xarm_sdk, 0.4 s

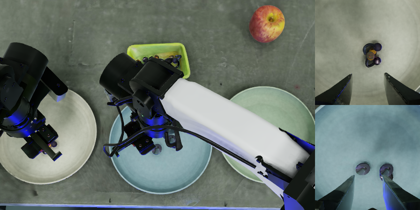R 253 6 63, 0 -1 -100, 60 -80 1, 29. L 242 230 71, -2 0 -100, -69 -72 1, 33. Camera 26 6 866, 34 0 -94, 3 -100 1
right.set_servo_cartesian([252.7, 6.1, 63.4, 179.5, 0.7, 37.0])
right.set_gripper_position(279)
left.set_servo_cartesian([242.1, 229.5, 71.4, 179.4, 0.8, -44.0])
left.set_gripper_position(317)

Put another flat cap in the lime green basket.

right.set_servo_cartesian([241.5, 2.3, 66.8, 180.1, 0.7, 38.2])
right.set_gripper_position(284)
left.set_servo_cartesian([242.1, 229.4, 71.4, 179.4, 0.8, -43.9])
